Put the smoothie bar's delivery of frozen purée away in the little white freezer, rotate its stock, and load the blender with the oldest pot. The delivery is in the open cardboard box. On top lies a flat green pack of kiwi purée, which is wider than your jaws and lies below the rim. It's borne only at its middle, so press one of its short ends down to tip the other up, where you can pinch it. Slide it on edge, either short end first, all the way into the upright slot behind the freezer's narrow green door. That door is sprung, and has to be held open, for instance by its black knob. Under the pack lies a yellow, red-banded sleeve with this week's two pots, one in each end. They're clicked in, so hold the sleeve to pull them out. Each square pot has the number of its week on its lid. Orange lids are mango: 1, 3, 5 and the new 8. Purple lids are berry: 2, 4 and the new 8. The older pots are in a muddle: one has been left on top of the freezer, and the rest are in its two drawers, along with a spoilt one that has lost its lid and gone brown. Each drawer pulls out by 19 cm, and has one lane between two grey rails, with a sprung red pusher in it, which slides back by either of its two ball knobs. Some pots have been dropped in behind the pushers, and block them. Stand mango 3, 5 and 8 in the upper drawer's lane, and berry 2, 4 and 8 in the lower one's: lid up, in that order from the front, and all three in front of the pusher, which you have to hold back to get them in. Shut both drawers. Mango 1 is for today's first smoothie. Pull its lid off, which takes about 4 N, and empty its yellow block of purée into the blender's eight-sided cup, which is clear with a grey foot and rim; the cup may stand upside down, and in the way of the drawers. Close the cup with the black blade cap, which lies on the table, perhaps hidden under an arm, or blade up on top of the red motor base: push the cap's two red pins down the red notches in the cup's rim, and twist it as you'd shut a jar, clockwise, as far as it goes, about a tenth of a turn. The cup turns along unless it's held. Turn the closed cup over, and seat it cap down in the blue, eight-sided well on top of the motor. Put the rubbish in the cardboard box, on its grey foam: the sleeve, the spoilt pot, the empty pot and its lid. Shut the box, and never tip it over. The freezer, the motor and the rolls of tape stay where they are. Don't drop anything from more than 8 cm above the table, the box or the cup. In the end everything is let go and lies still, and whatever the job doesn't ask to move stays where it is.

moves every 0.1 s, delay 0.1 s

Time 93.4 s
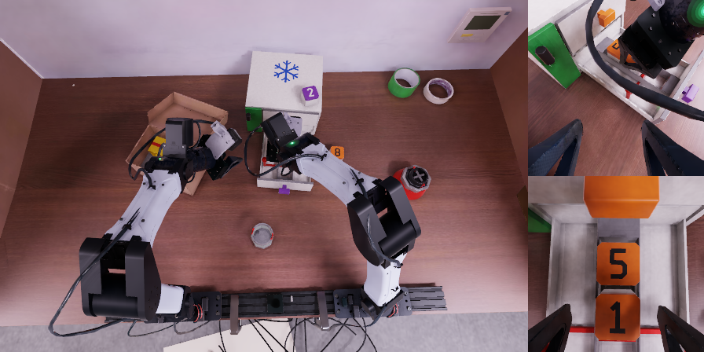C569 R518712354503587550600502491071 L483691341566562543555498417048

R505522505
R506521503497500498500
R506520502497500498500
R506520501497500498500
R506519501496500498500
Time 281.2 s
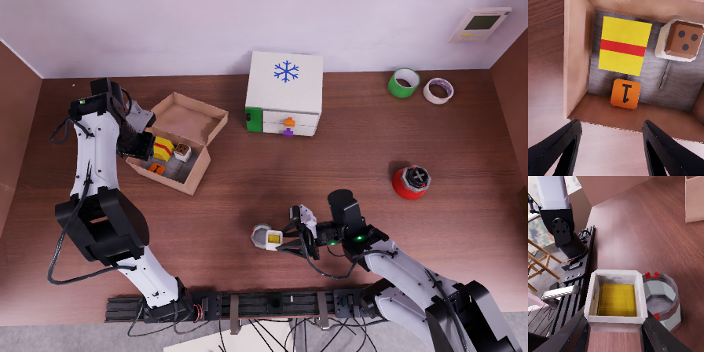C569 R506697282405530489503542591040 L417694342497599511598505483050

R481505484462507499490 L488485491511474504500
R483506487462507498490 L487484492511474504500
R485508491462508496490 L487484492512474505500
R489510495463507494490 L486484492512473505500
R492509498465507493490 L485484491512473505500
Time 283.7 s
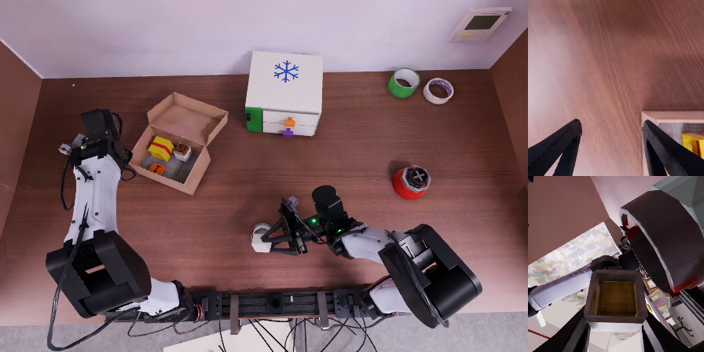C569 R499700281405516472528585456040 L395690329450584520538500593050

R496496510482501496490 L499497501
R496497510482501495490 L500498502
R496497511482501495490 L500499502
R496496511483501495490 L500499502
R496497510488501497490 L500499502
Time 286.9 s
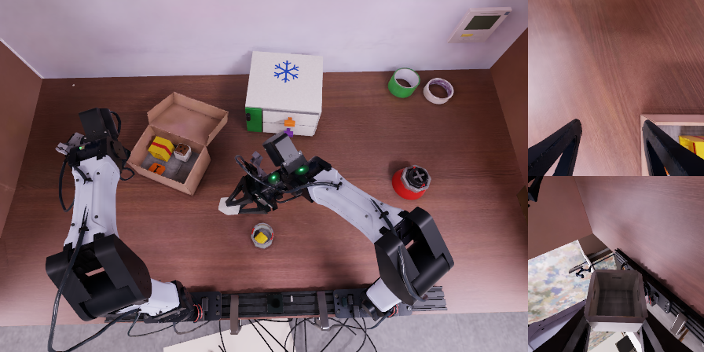C569 R478685302416544470550585486040 L395689329448583521537500593050

R473502519530491495490
R473502520530491494490
R474503520530491494490
R474505520529491494490
R474506520529491494490
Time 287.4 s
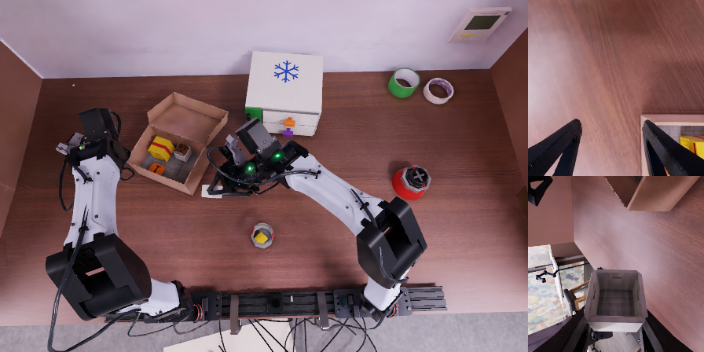C569 R468684311422558479555581520040 L395689329448583521537500593050

R474508520529492493490
R474509519529492493490
R474509520529492493490
R475509520528492492490
R475509520528492492490
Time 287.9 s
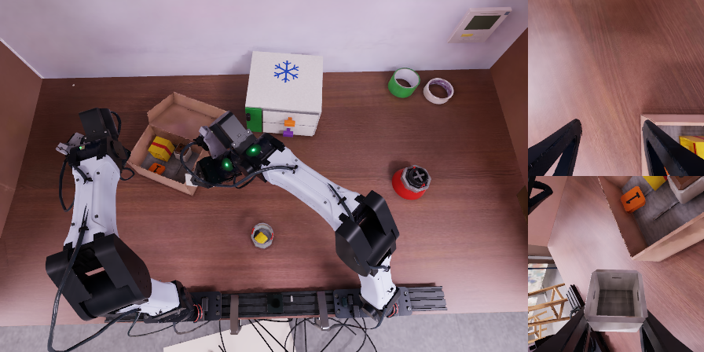C569 R457686320427568494556565551040 L395689329448583521537500593050

R475508520529492492490
R474508520529492492490
R475508520528492492490
R475509520528492492490
R475509520528492491490
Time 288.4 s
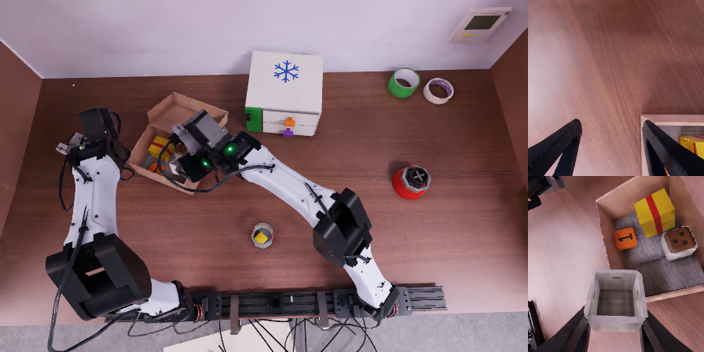C569 R446687330431572511553540575040 L395689329448583521537500593050

R475508520528492491490
R475508519528492491490
R476509518527493491490
R483518513520494490490
R489526508513496489490
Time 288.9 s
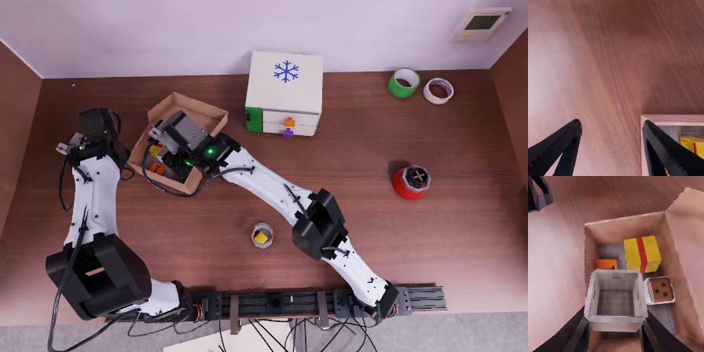C569 R436689338435571527547510588040 L395689329448583521537500593050

R495533502506497490490
R497534499503499493490
R497530496502499495490
R498525495501499496490
R499527493499499494490
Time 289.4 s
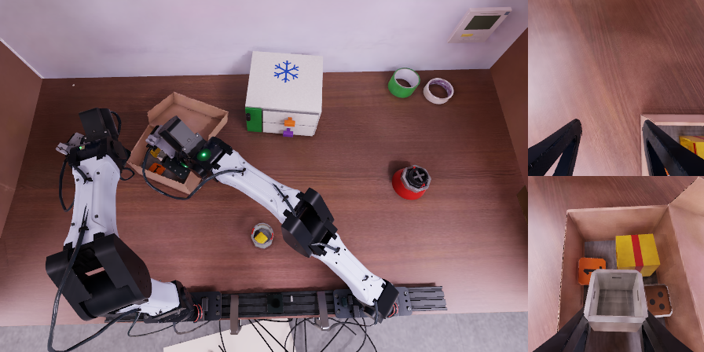C569 R435698341439573531545501589040 L395689329448583521537500593050

R498528494498499493490
R497528494498499493490
R495521495499499495490
R495513496500500497490
R494508496501500498490
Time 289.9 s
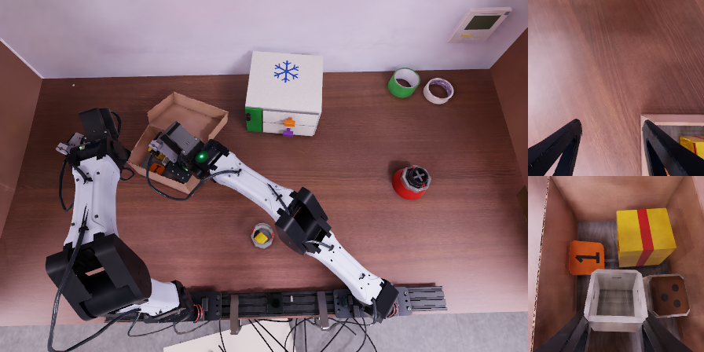C569 R435706341443577527545501589040 L395689329448583521537500593050

R495510496500500497490
R495512495500499496490
R496511495500499497490
R496508495
R496504494
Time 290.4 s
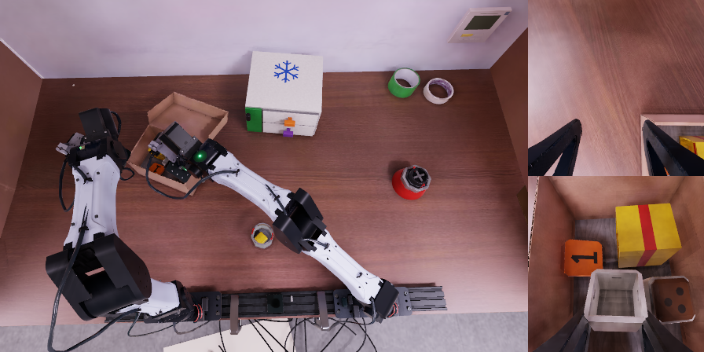C569 R435708342444579527545502589040 L395689329448583521537500593050

R496504494
R497505494
R497505494
R497505494
R498505496
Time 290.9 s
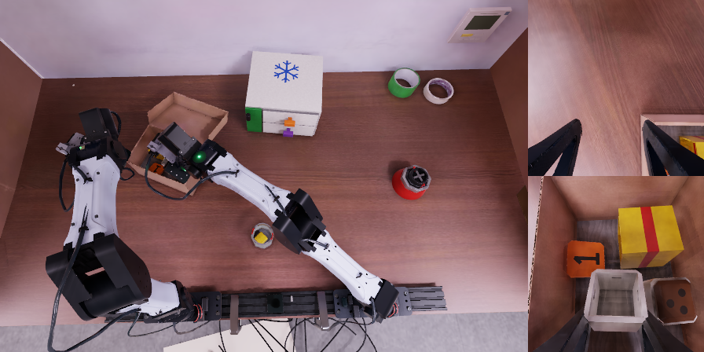C569 R434708341444579527545501589040 L395689329448583521537500593050

R499503499
hold
hold
hold
hold
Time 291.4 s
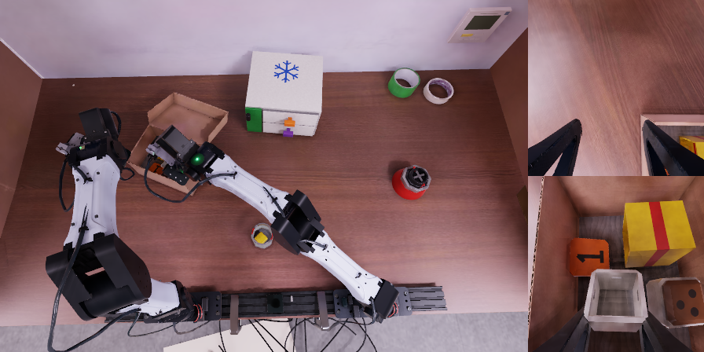C569 R434709340445579527544500590040 L395689329448583521537500593050

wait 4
R501500500500501500514
R501500500500500500509
R501501500500500500506
hold
hold
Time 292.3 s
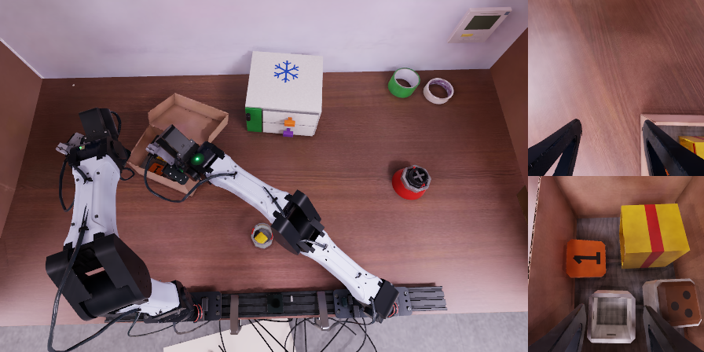C569 R434709341446579528545499589048 L395689329448583521537500593050

R500501498
hold
R502485498501500502500
R503470497502500504500
R504461496503500505500
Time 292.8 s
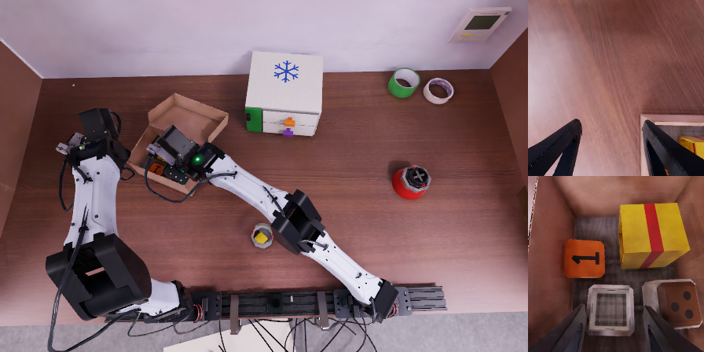C569 R434710341445579528545499589048 L395689329448583521537500593050

R506448498506501509500
R508436501509501514500
R522441502510504514480
R535453503509506513480
R544469503507508510490
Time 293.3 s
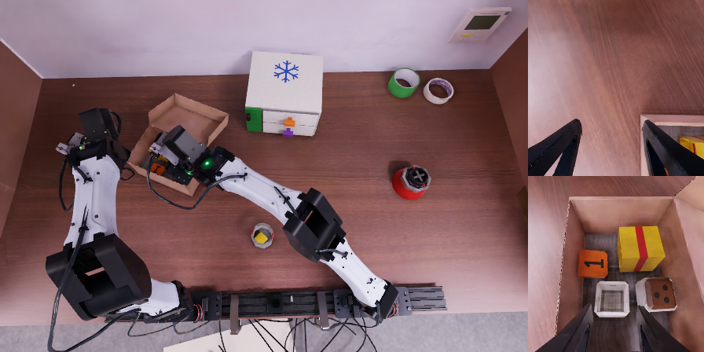C569 R437698339437570535545497589033 L395689329448583521537500593050

R550481508505510509481
R551486511505511509481
R550485510506511510491
R545489515507512511490 L513505506
R542495520507513512491 L526509512500501500500
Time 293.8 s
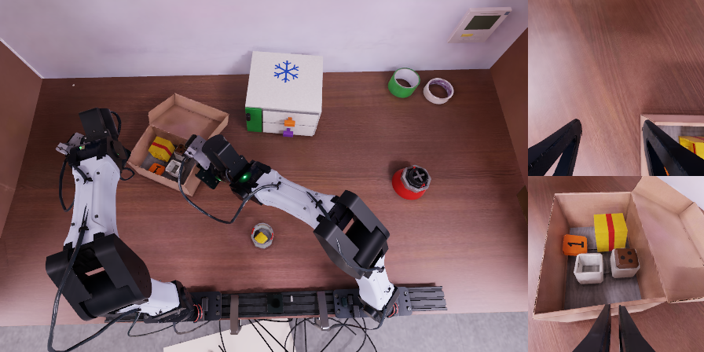C569 R455697339432558546553496585005 L395689329448583521537500593050

R534499520505512510500 L528511512
R528509523504512509500 L524512509
R520511527506512511500 L518512505500496501500
R518519531506512511500 L519514505500496502500
R517540531502512507500 L515518503499496502500
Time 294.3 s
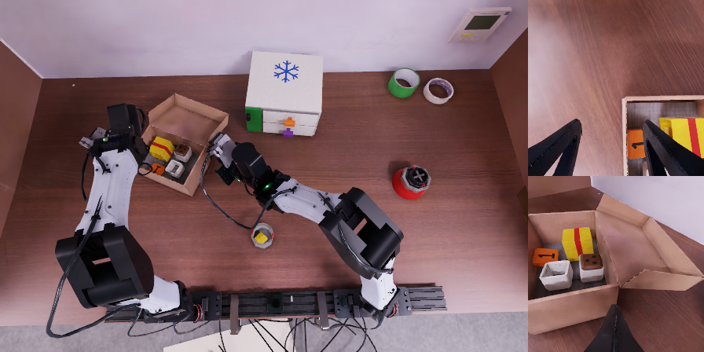C569 R464696347429538560563496577000 L406693335451584523540498592050

R515550528499511503500 L509519500499497502500
R511543525498509503500 L504520496498497502500
R509528521499508503500 L503519493497497502500
R505518519500506503500 L502519491497497502500
R501512518500505503500 L501519491497498502500
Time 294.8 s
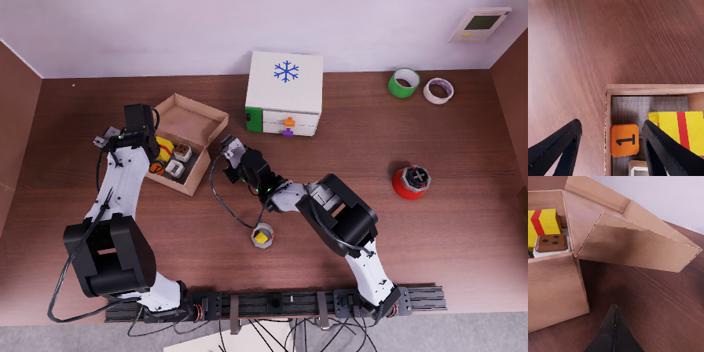C569 R468712354432533566569498572000 L410697339450583524539496592050

R499509518500505502500 L499518490496498502500
R498505519501505503500 L499517490496498502500
R498500519502504503500 L499516490496498502500
R498500518501504503500 L499515490497498502500
R498501518501504503500 L499515490497499502500
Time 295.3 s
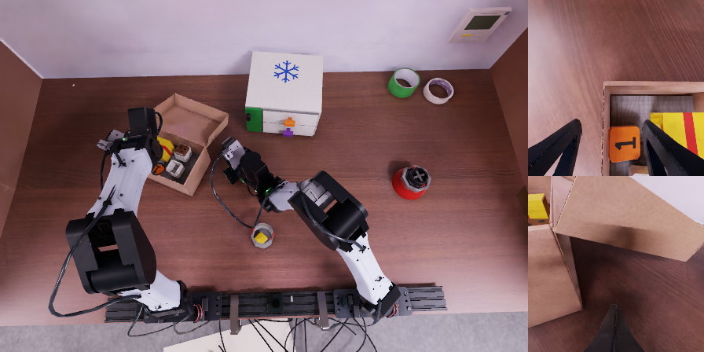C569 R467717356433533567570498571000 L410701339450583524538496592050

R498502518501504503500 L500515489496499502500
R499501516501504503500 L500513489496499502500
R501499515501504502500 L499511490496499502500
R501495514501504503500 L499510490496499502500
R501494514501504503500 L499509490496499502500
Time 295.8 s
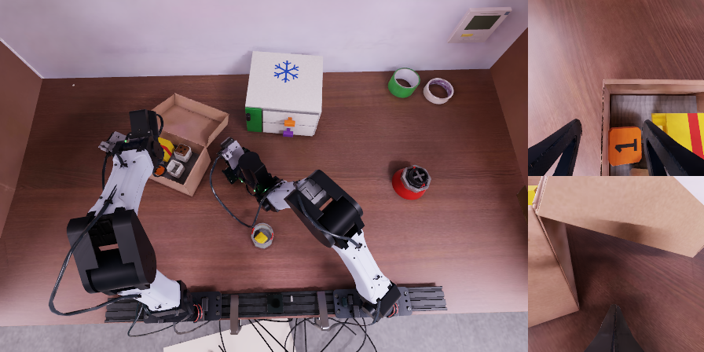C569 R466720357433533567570498571000 L410703338450583524538496592050

R501494514501504503500 L499509490496499502500
R501494514501504503500 L499509490496499502500
R502496511501503502500 L500507493497499502500
R502498507 L500504496
R501500503 L500502498
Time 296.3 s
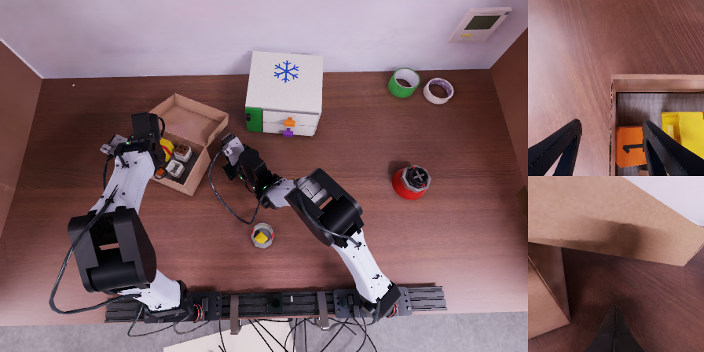C569 R466718360434531569572499569000 L410705337449583522538499592050

hold
hold
hold
hold
L500500500500500500460
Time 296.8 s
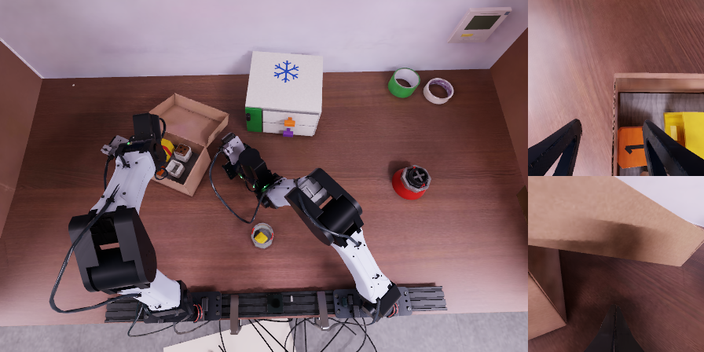C569 R466718360435531569573499569000 L410705336448583521538500593050

L500500500500500500460
L500500500500500500471
L500500500500500500489
hold
hold
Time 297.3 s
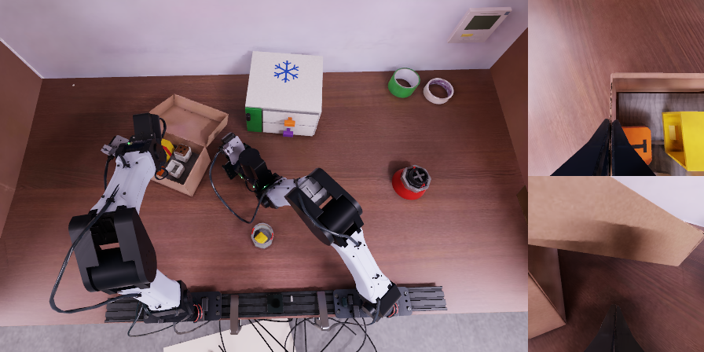C569 R466718360435531569573499569000 L410705336448583521538500593002

hold
R490501506
R481501513
R478502518
R479502518
R490492520500501500500
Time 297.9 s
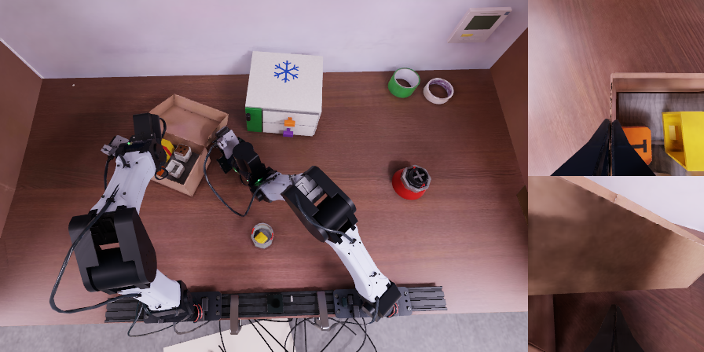C569 R461718366434530569573499569000 L410705336448583521538500593002

R500482521501502501500
R505471518
R508464518502500501500
R506452513503498502500
R501438508504496503500
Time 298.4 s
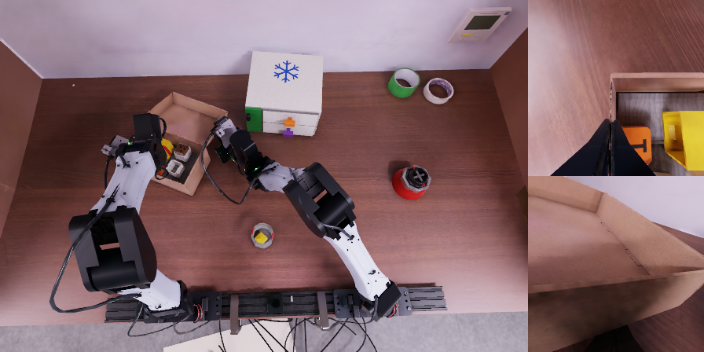C569 R462717373437533570575500567000 L410705336448583521537499593002

R495425500505494504500
R492428499507494505500
R490423495508493506500
R487424487506491504500
R485422481504490502500
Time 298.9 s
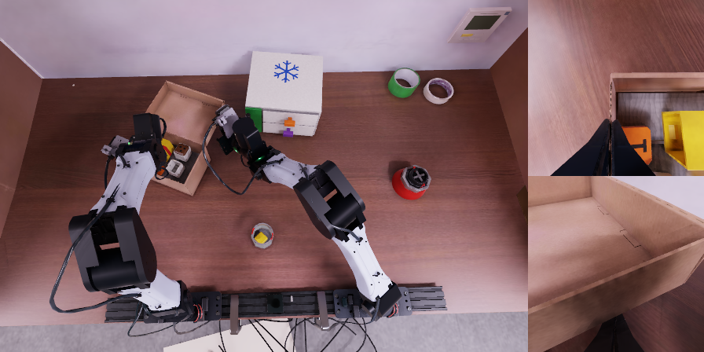C569 R464708375436536568573501568000 L410705336448583521537499593002

R485428484506491504500 L500500500500501500525
R482427480507490505500 L500500500500501500525
R481433473505490503500 L500499500500501500515
R480440468504490502500 L499484503503500500500
R478440467505490503500 L497469506506499500500
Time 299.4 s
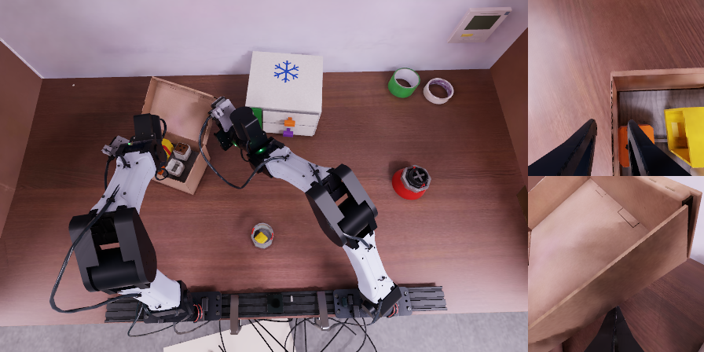C569 R463696371434540564570501572000 L410705336448583521538501592026

R479446471505490504500 L496464508508499501500
R480451471504490503500 L490454508511499501500
R481454469503491502500 L484449502510499501500
R481456467503491501500 L474456491509499501500
R480456467503491501500 L469466486508500500500
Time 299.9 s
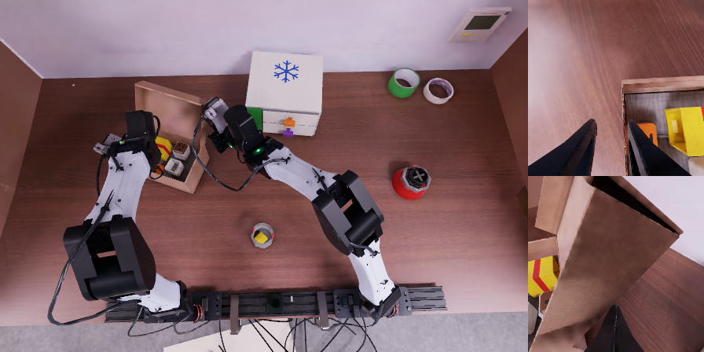C569 R460690365432542560566500575000 L407698333447583520537501593026

R481458469503492501500 L470476482506501500500
R482461470502493501500 L472486477504502499500
R483463471502494500500 L473491475503503498500
R484464472502494500500 L473490477503504498500
R484465470501494499500 L484490487503504499500
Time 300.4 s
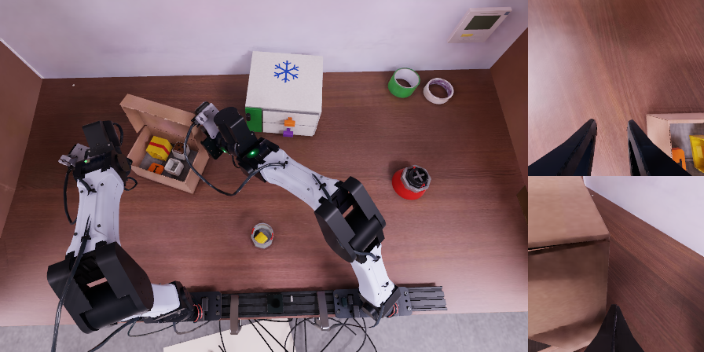C569 R457688358432548555563500578000 L393693324446581522534498594026

R484466468500494499500 L496491497504505499500
R483469463500494497500 L503492503504504499500
R481472458499494496500 L502492503504502499500
R479479455498495495500 L501490503505501499500
R479484456497496494500 L501490503505501499500
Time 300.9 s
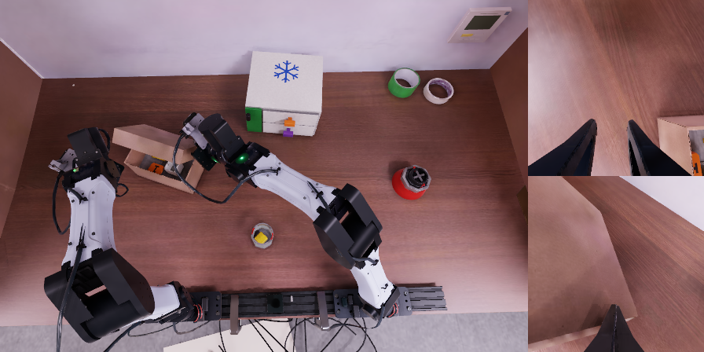C569 R452690347435560547559500581000 L390693321447582523537498593026

R483491463497498494500 L501491502504500500500
R487497473497500495500 L500494502503500500500
R491504480497501495500 L499497501
R494506486497501496500
R494512487497501496500
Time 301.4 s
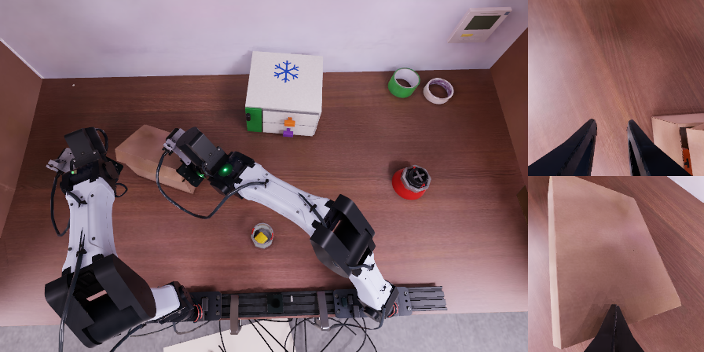C569 R446689336439567542556500583000 L391691322448582526538495592026

R494513487497500496500
R494513486497500496500
R494511487497499496500
R495509487498499497500
R495507488498499497500
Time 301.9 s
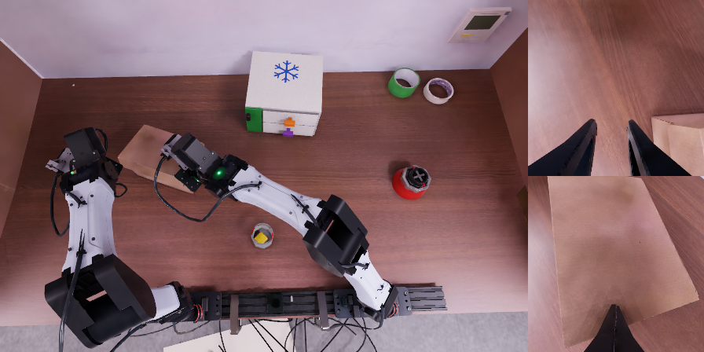C569 R446694334443571540557500582000 L391690322448581526538495592026

R495508487498499497500
R494510487498499497500
R495507488498499497500
R496504490
R497501491
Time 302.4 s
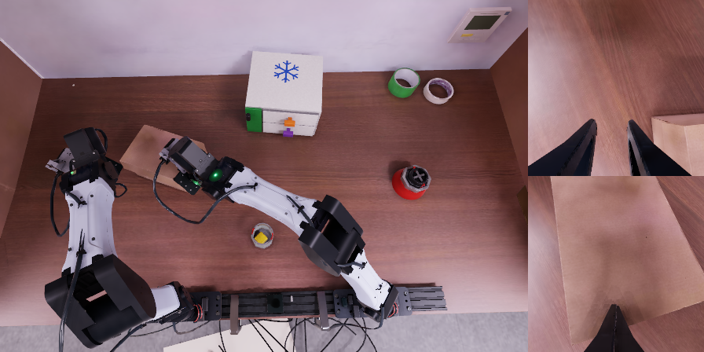C569 R445697333445574538557500582000 L391690322448581526538495592026

R497500492
R497500492
R497500492
R497500493
R498499495
R500499498
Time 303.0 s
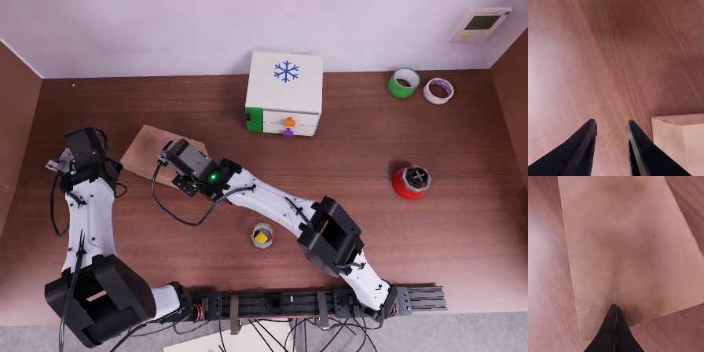C569 R444697331445575538556500583000 L391690322448581526538495592026

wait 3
R500502500
R500505500
R500507500
R500510500
R501514500
R502517499
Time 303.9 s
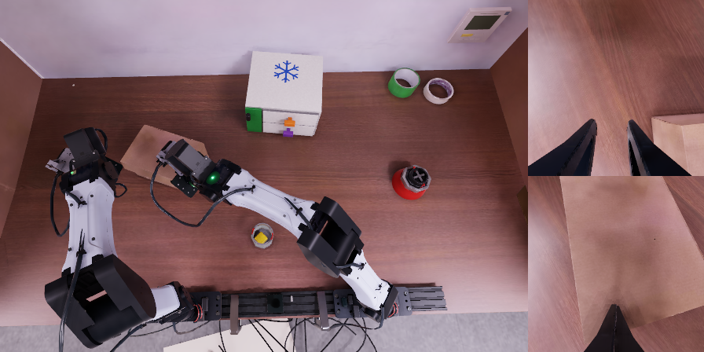C569 R443697331444573538556500583000 L391690322448581526538495592026

R504522498
R505526497498500497500
R505527497498500497500
R505524497498500497500
R505521497498500497500
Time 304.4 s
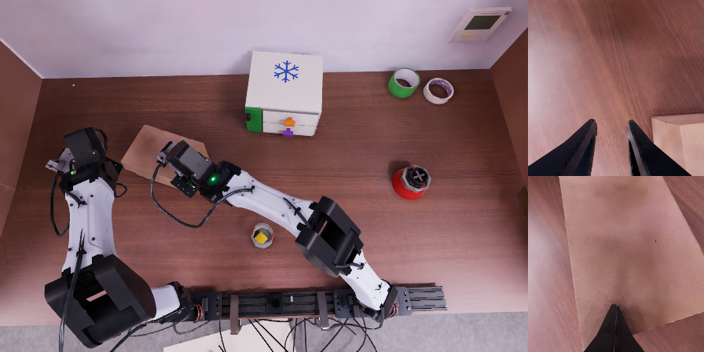C569 R443698331443572539556500583000 L391690322448581526538495592026

R505518497498500497500
R505517497498500497500
R504515497498500498500
R503510498
R502506499
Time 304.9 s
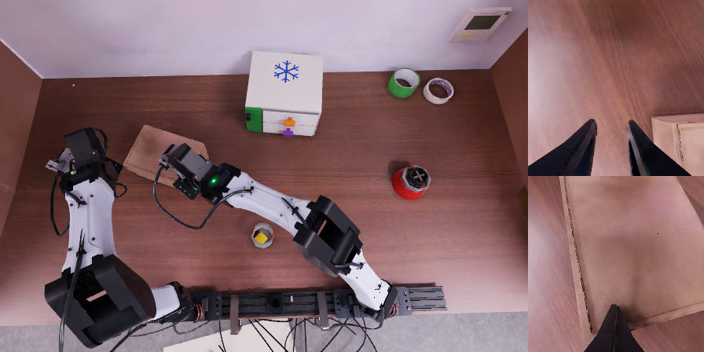C569 R443702331444573538556500583000 L391690322448581526538495592026

R503506498
R500500500500500500500
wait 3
R498485501501500502500 L510498500503504497506
R496470502502500504500 L521497499505509493506
R495462503503500505500 L526498498506511491500
R505452505503503505514 L536505496506516487507
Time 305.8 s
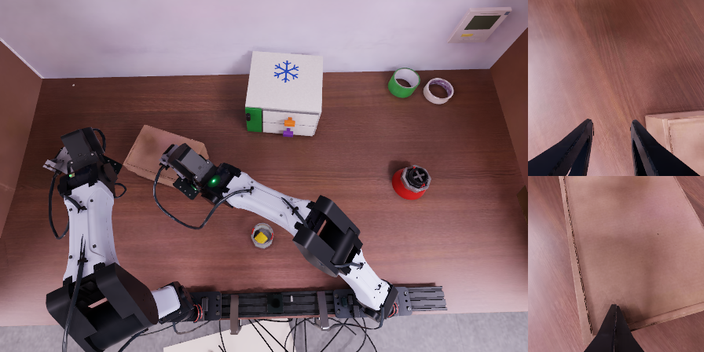C569 R444702331444574538557500582000 L392686322450580532540489591031

R515443506503505507506 L542512495505519484507
R514444507504505507500 L535514497503516487500
R523450508504508507500 L533513498502515488507
R535460508502510506507 L533514497502515488507
R545469509501513505507 L535513496503516487500
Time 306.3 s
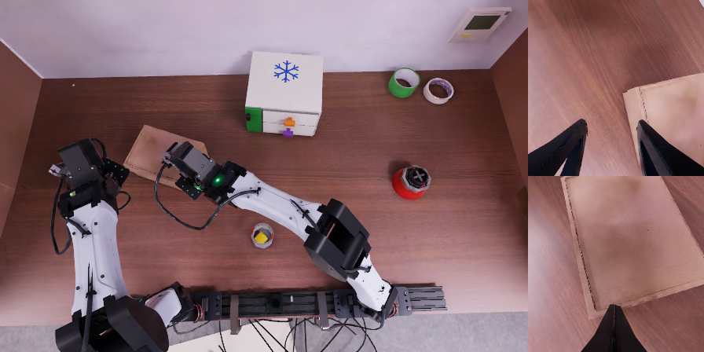C569 R449697329447575538560501580004 L402684321464581547551475582043

R533466511503511507500 L529512496501513489500
R531464511503511507506 L530512496501514489506
R535466509503511507506 L532514495501514488506
R542468508502513506500 L536514493502516487500
R531466510503510506500 L530513495501513489500
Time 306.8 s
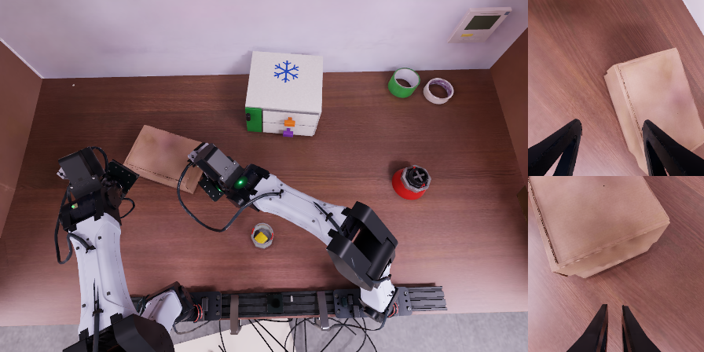C569 R465698329454578541570503572014 L411683321479580557558464573050

R530467510504510506507 L531513495501514489507
R535471508503511506507 L533513494502515488507
R543474508502513505500 L536512493503516487500
R531470510504511506500 L530511494501513489500
R531470510504510506506 L531511495501514488506
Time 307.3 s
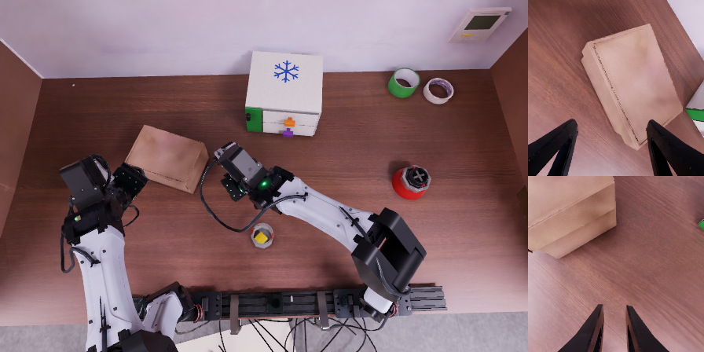C569 R480699329460580544579505562020 L419682320494576564563453561057

R535473508503511505506 L533512494502515488506
R543475508502512505500 L537511493503516487500
R532474508503510505500 L531510494502513489500
R532476506503510504507 L532509495502514488507
R535479505502511504507 L535510494503515488507
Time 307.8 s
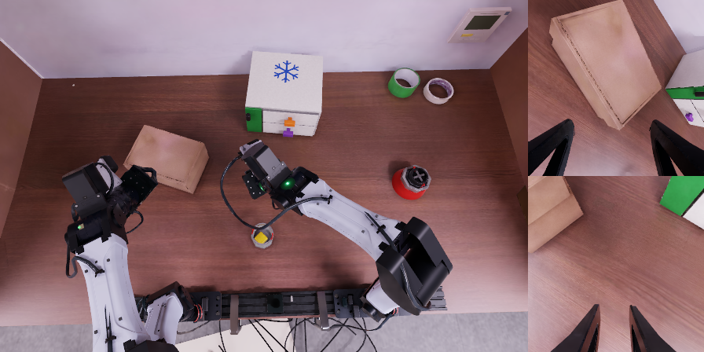C569 R494698329466581547586506551028 L427681319509572569565444550064

R544480505502512503500 L539509493504517487500
R533477507503510504500 L532508494503514489500
R532477507503510504506 L532506496503515489506
R536480506503510503506 L534506495504516488506
R544483505502512502500 L538506494505517487500
